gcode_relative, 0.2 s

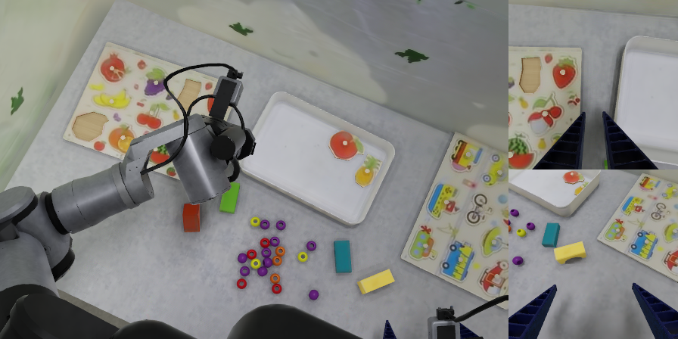R 255 -217 82, 61 36 -71, 51 -86 0, 103. L 441 226 63, 51 5 -86, 11 -99 1, 24. Camera 124 33 1119, 24 11 -96, 41 -91 0

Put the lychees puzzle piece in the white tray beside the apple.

T1 G91 G1 X0.0 Y0.0 Z0.0 A0.0 B0.0 C0.0 S103.4
T2 G91 G1 X-7.8 Y46.4 Z-8.0 A-0.2 B0.3 C7.1 S25.4
